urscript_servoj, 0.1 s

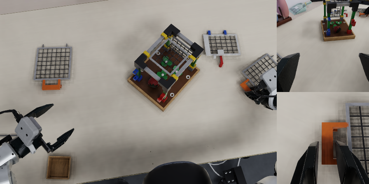R joints -41 -69 33 46 44 21 59, 329 -311 28, 52 44 -73, 52 -84 -14, 21. L joints 13 75 24 2 -63 6 -67, 255 249 175, 58 -76 -29, -80 -61 -1, 82. Camera 81 62 938, 29 -2 -96, -8 -100 0
servoj([-0.7224, -1.2029, 0.5797, 0.7968, 0.7748, 0.3580, 1.0223]) # right
rq_move(189) # right
servoj([0.2269, 1.3124, 0.4272, 0.0287, -1.1005, 0.0986, -1.1636]) # left
rq_move(3) # left

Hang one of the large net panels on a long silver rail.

servoj([-0.7340, -1.1907, 0.5840, 0.8066, 0.7654, 0.3532, 1.0147]) # right
rq_move(188) # right
rq_move(0) # left
